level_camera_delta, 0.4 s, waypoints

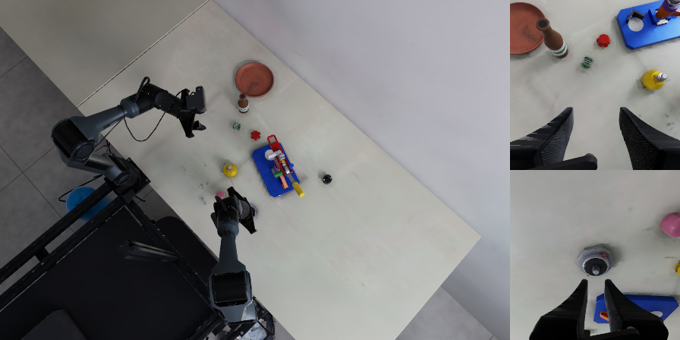R -30 1264 210, 23 96 13, -47 0 88, 20. L -185 1180 505, 47 88 5, 14 -2 -99, 55. Camera 1337, 0 96 27, 100 0 0

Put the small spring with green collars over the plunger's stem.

R500500500500500500499 L578601545501546495494
